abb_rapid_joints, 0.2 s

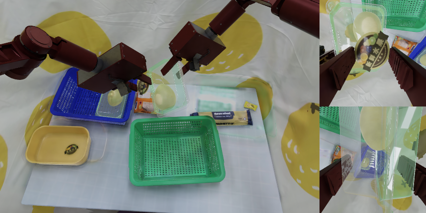R joints 40 100 -61 -53 24 -76 -7, 513 -36 361, -23 60 -76, -38 67 64, 65. L joints 110 -90 -100 -103 -44 -41 11, 443 58 386, 29 -55 -78, -6 80 -59, 45. Camera 64 -19 890, 52 3 -86, 6 -100 0
T_ROB_R: MoveAbsJ [39.8,100.0,-60.7,-52.8,24.4,-75.6,-7.1], vmax, fine, tool0;
T_ROB_R: g_MoveTo 65.3;
T_ROB_L: MoveAbsJ [109.9,-90.4,-100.3,-103.2,-43.8,-41.0,11.5], vmax, fine, tool0;
T_ROB_L: g_MoveTo 45.4;

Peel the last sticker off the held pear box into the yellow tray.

T_ROB_R: g_MoveTo 24.9;
T_ROB_L: MoveAbsJ [111.4,-90.5,-97.5,-104.0,-39.8,-40.0,3.8], vmax, fine, tool0;
T_ROB_L: g_MoveTo 0.0;
